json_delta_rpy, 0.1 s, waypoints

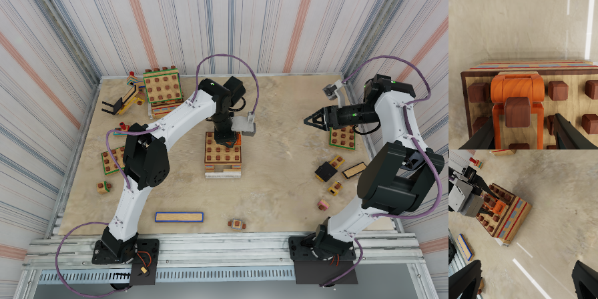R 341 -278 216, 27 76 -59, 50 -63 -59, 69. L 344 -26 106, -3 -22 -97, -100 1 3, 43. Camera -113 -6 845, 49 0 -87, -2 -100 -1

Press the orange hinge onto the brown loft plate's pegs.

{"right": {"position": {"x": 0.2, "y": -0.6, "z": -0.4}, "rotation": {"roll": 0.3, "pitch": 0.4, "yaw": 0.2}, "grip": 0.77}, "left": {"position": {"x": -8.0, "y": 19.9, "z": 35.1}, "rotation": {"roll": -0.9, "pitch": -0.9, "yaw": -0.2}, "grip": 0.48}}
